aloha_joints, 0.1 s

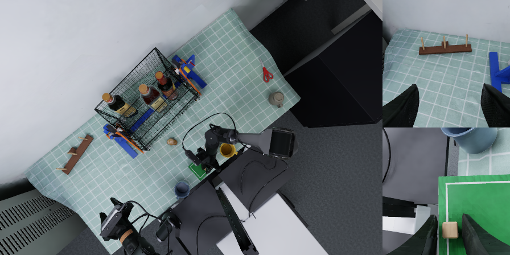R joints 40 97 -46 57 59 -82, 89 1 92, -50 52 -69, 84 9 -53, 24. L joints 12 42 -47 3 43 -3, 236 356 302, 79 25 -56, 26 -96 -5, 57. Camera 252 -44 1085, 3 -2 -100, -63 -78 0
[0.208, 0.731, -0.825, 0.045, 0.746, -0.050, 0.57, 0.701, 1.686, -0.802, 0.991, 1.036, -1.432, 0.24]

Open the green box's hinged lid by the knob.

[0.208, 0.731, -0.825, 0.045, 0.746, -0.050, 0.58, 0.688, 1.666, -0.842, 0.963, 1.076, -1.388, 0.24]
